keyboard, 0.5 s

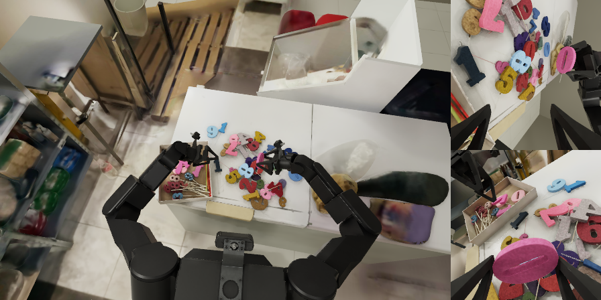R 172 1001 475, -85 44 30, 48 38 79, 68. L -51 1004 479, 83 56 1, 56 -83 -9, 70. Camera 1140, 1 89 47, 100 -1 0

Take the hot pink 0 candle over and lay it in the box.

R> a72 r31 i15 q16 j20 x6 L> d49 r26 w1 k10 q2 l28
